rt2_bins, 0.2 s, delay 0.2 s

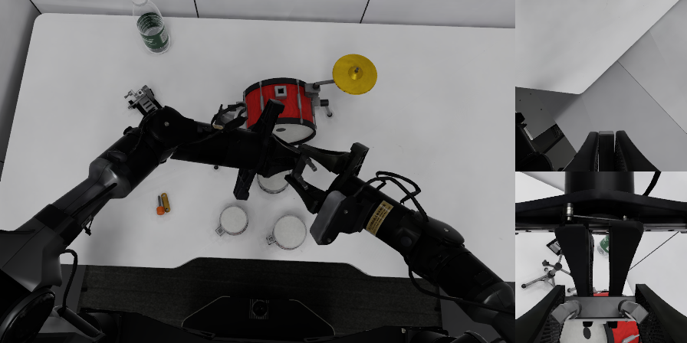R 280 -40 262, 55 78 -28, 73 -29 62, 46. L 297 -31 246, 7 -86 -50, 73 -30 62, 10. Camera 100 16 864, 27 2 -96, 6 -100 0

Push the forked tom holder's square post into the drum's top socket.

0 128 128 128 128 128 128 252 127 128 128 128 128 128 198
